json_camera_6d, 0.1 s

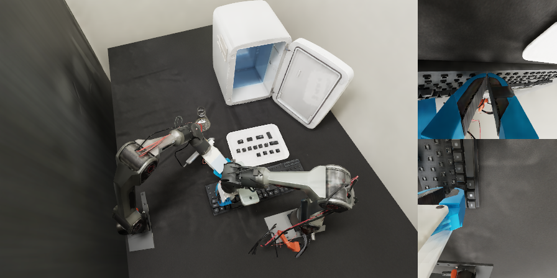R 47 238 909, 1 48 88, 28 84 -46, 19. L 109 170 958, 57 68 45, 72 -68 11, 0. Camera 955, -2 -48 -88
{"right": {"position": [0.047, 0.238, 0.909], "rotation": [0.959, -0.251, 0.130, 0.283, 0.843, -0.458], "gripper": 0.019}, "left": {"position": [0.109, 0.170, 0.958], "rotation": [-0.384, -0.262, 0.885, 0.722, -0.682, 0.112], "gripper": 0.000}}

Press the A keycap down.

{"right": {"position": [0.049, 0.239, 0.908], "rotation": [0.959, -0.252, 0.128, 0.283, 0.838, -0.467], "gripper": 0.019}, "left": {"position": [0.106, 0.182, 0.976], "rotation": [-0.410, -0.271, 0.871, 0.731, -0.669, 0.136], "gripper": 0.000}}
